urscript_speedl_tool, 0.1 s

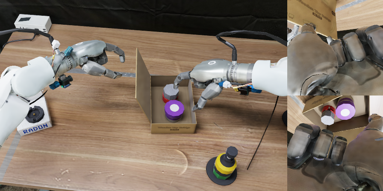R 138 706 526, -27 96 -7, 53 9 -84, 80, tips -53 -122 233, -50 -216 234, -13 -144 130, 6 -146 130, 25 -150 123. L -71 636 584, 64 77 5, 10 -15 98, 40, tips -38 139 237, -38 187 236, -12 143 138, 9 144 134, 28 149 125. Camera 849, 0 80 60, 100 0 0

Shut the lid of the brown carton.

speedl(in_tool([0.019, 0.075, -0.080, 0.03, -0.72, 0.41]), a=5) # right
rq_move(32) # right
set_thumb([0.000, 0.000, 0.000]) # right
set_index([0.000, 0.000, 0.000]) # right
set_middle([0.000, 0.000, 0.000]) # right
set_ring([0.000, 0.000, 0.000]) # right
set_little([0.000, 0.000, 0.000]) # right
speedl(in_tool([0.067, -0.093, 0.080, -0.25, -0.82, -0.56]), a=5) # left
rq_move(147) # left
set_thumb([0.000, 0.000, 0.000]) # left
set_index([0.000, 0.000, 0.000]) # left
set_middle([0.000, 0.000, 0.000]) # left
set_ring([0.000, 0.000, 0.000]) # left
set_little([0.000, 0.000, 0.000]) # left
